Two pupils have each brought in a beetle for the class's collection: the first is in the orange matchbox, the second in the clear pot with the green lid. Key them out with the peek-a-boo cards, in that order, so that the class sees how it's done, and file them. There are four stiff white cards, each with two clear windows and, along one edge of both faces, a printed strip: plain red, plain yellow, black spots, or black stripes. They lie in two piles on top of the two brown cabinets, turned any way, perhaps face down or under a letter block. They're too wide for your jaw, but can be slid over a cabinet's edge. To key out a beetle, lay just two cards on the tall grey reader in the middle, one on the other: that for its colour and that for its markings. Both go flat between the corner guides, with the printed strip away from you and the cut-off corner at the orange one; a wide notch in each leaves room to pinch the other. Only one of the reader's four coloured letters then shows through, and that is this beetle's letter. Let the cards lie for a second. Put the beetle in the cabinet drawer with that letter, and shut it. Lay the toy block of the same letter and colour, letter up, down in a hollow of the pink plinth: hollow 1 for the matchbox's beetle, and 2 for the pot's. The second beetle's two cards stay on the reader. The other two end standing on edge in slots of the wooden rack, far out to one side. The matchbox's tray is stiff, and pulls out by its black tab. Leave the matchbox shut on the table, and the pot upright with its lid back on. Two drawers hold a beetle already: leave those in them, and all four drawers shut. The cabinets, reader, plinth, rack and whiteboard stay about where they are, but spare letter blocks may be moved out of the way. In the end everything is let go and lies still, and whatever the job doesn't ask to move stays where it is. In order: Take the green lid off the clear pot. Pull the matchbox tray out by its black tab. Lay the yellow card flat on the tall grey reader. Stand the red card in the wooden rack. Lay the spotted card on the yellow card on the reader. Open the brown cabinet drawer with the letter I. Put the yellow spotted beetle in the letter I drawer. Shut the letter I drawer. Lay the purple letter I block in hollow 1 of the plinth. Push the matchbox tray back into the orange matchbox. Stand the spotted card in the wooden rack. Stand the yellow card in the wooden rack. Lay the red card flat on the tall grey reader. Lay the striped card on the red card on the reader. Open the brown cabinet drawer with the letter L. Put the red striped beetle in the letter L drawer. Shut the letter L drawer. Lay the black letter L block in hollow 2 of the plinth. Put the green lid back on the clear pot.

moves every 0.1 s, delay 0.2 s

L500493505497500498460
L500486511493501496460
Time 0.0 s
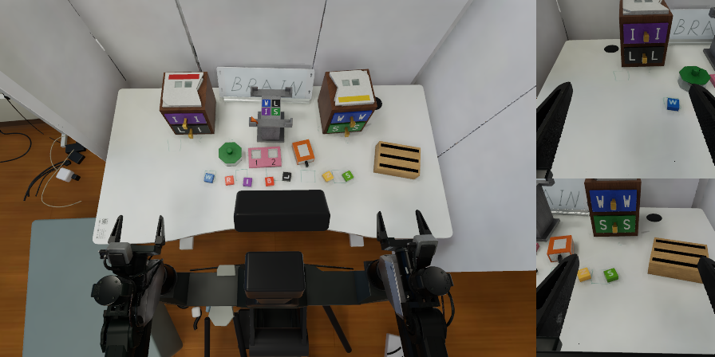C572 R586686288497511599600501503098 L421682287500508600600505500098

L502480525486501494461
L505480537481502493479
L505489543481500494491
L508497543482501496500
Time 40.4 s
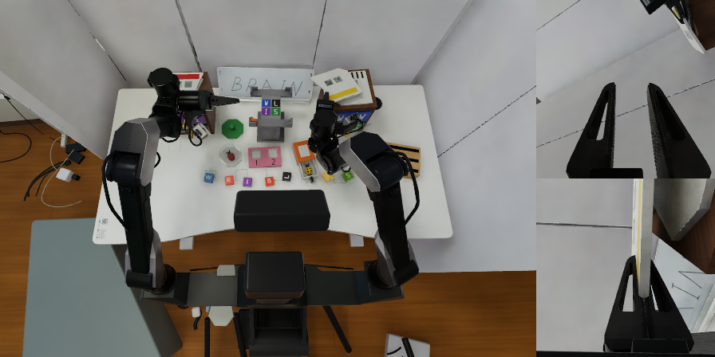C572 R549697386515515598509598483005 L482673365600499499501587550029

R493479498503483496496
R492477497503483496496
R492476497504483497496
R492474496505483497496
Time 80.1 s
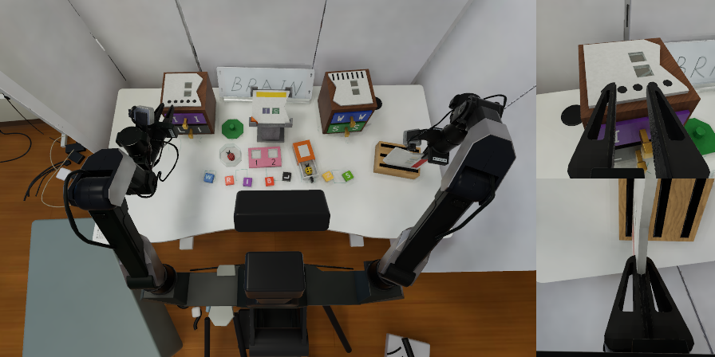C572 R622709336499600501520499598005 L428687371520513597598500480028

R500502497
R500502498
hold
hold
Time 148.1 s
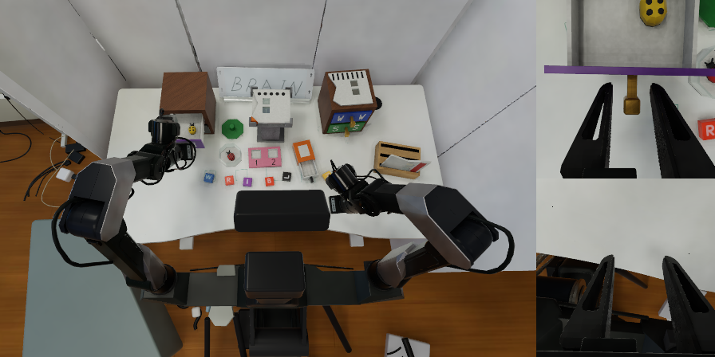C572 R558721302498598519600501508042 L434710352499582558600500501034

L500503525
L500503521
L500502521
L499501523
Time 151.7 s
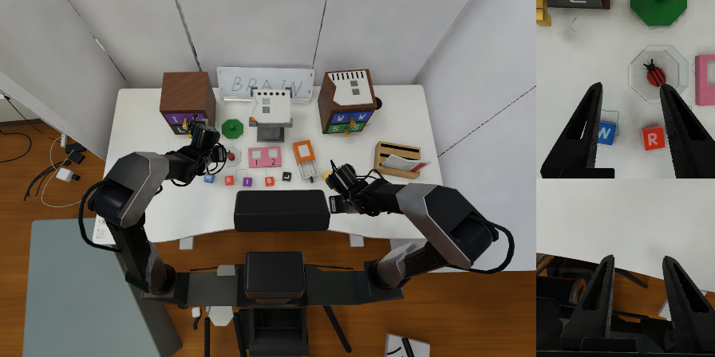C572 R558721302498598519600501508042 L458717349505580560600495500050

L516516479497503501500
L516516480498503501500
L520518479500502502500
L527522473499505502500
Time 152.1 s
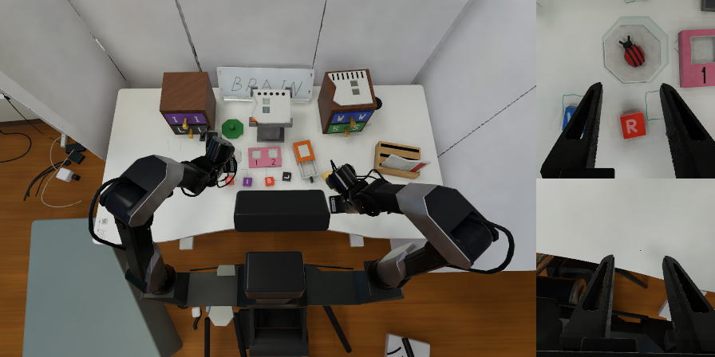C572 R558721302498598519600501508042 L466722343506579560600493498050

L516518479498504502500
L514516482499503503500
L516515483501502503500
L520516481501504503500
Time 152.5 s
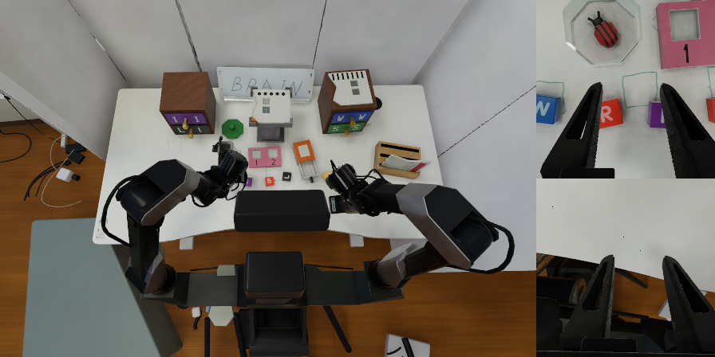C572 R558721302498598519600501508042 L474727337508579561600495494050

L514516482500504503500
L511514485500503503500
L504509489
L502510491
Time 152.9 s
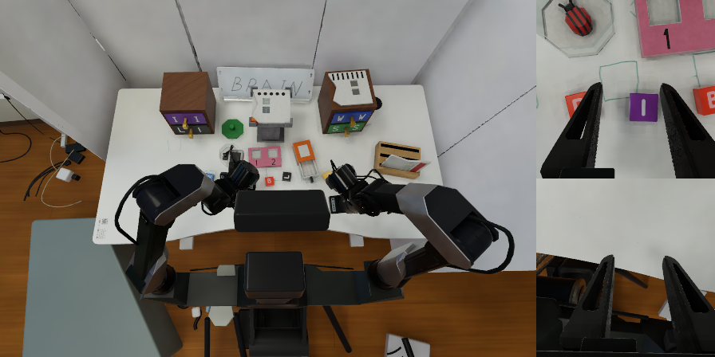C572 R558721302498598519600501508042 L481731333509576564599497490050

L501510493
L502511492499501502500
L501510492
L501510492
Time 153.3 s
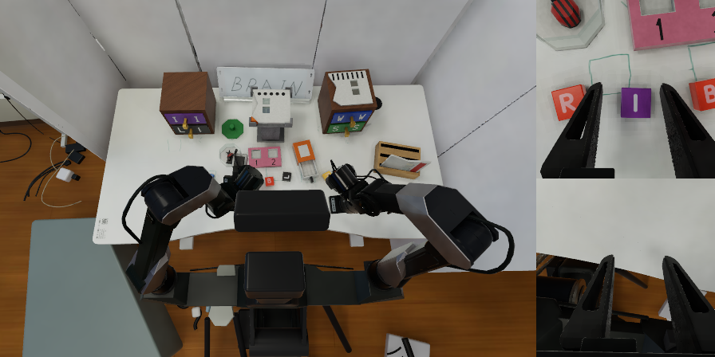C572 R558721302498598519600501508042 L483734331509576565599498489050

L501510493500501502500
L501509493
L499507493
L497504494
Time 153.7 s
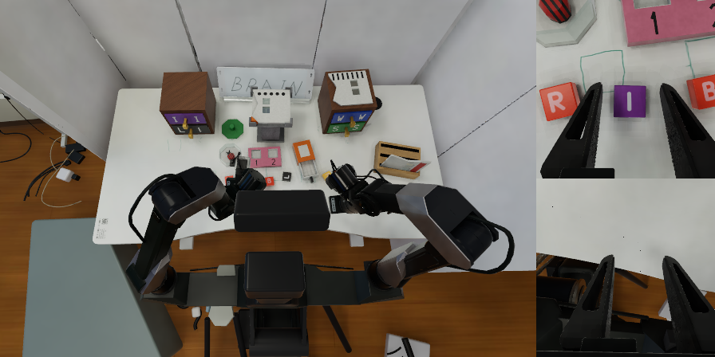C572 R558721302498598519600501508042 L485736331509575565599498488050

L497503496
L497502496
L497502496
L497502496
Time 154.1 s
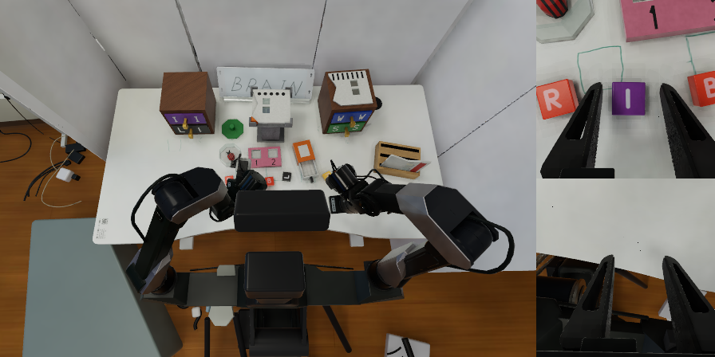C572 R558721302498598519600501508042 L485737330509575565599499488050

L498501497
L499501498
hold
hold
hold
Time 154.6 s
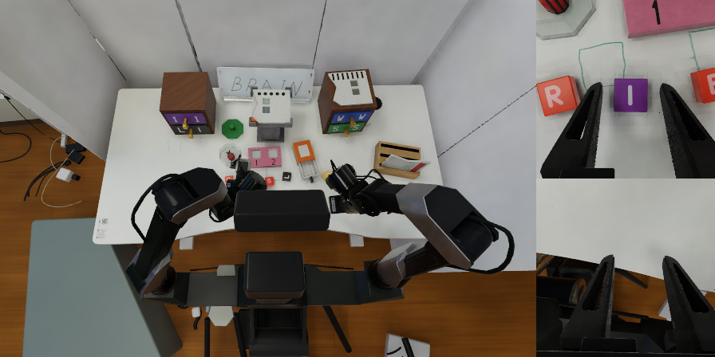C572 R558721302498598519600501508042 L484737329508576565599500488050

L500503498
L500507497
L500510498
L500511499
L500510500
L500509500
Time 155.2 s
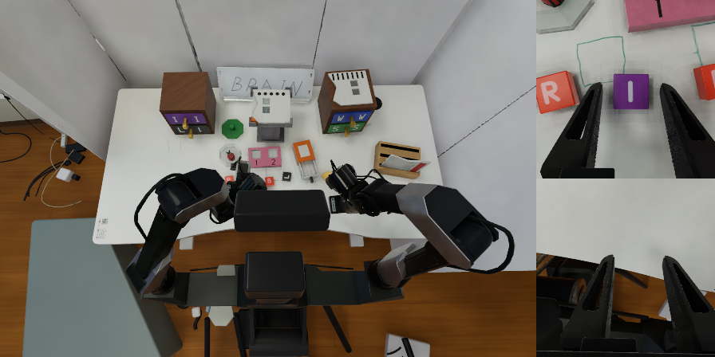C572 R558721302498598519600501508042 L484739328508576565599500488050

L499509500
L499508500
L499506500
L500503500
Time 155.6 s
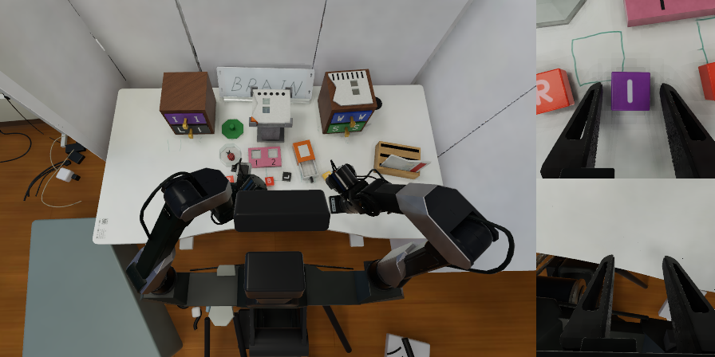C572 R558721302498598519600501508042 L484742328508576565599500488050

hold
hold
hold
L500501501500500500460
L500500501500500500460
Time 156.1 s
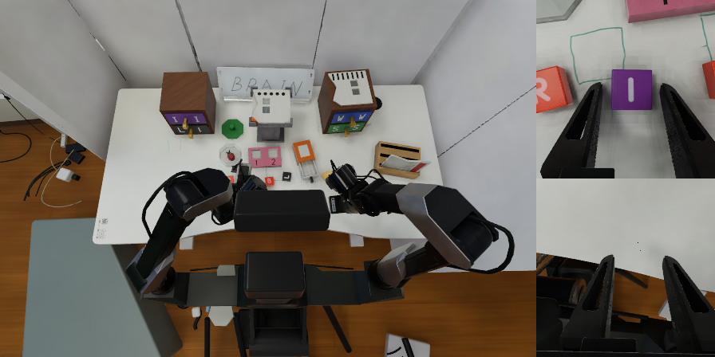C572 R558721302498598519600501508042 L484743328508576564599500488050

L500500501500500500464
L500500500500500500472
L500500500500500500472
L500500500500500500472
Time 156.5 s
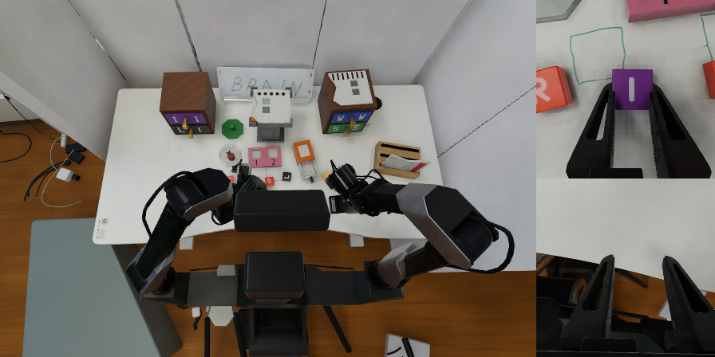C572 R558721302498598519600501508042 L484743328508576564599500488029

L501491501
L501483500
L506474511500498500490
L510468522500495500490
L514474533500494499490
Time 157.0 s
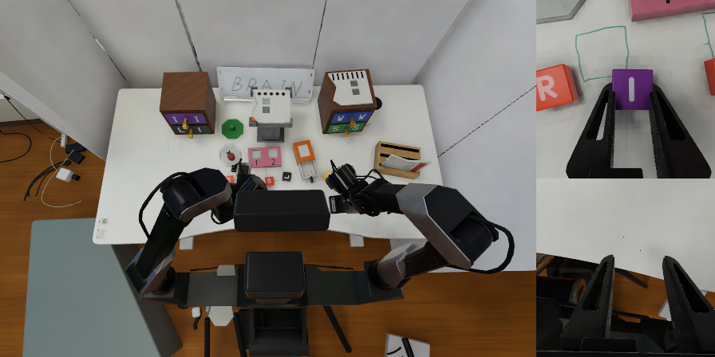C572 R558721302498598519600501508042 L484741328506578563599502488029

L513483538500493498490
L510491536500493499490
L507499531501494500490
L506503527502495499490
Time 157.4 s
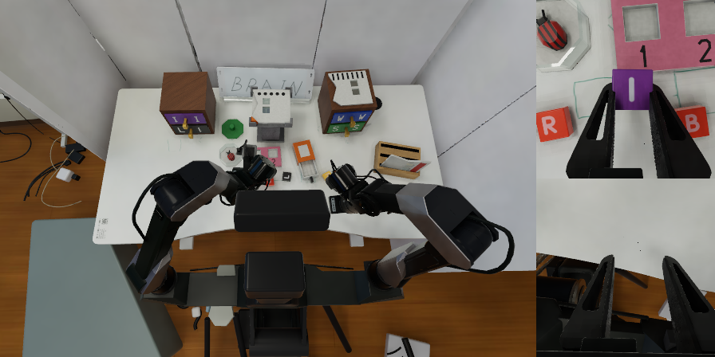C572 R558721302498598519600501508042 L489732339502578563600502495029

L503505523501495499490
L502504518501495499490
L502502515501496500490
L501502510
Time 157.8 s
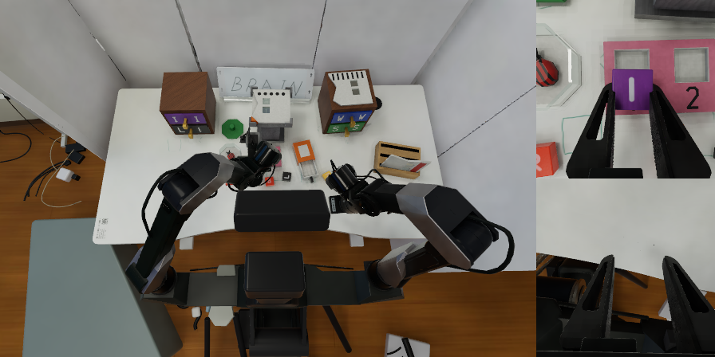C572 R558721302498598519600501508042 L491732349499577564600500501029

L500505507
L499507505
L500508504500499499490
L500508504
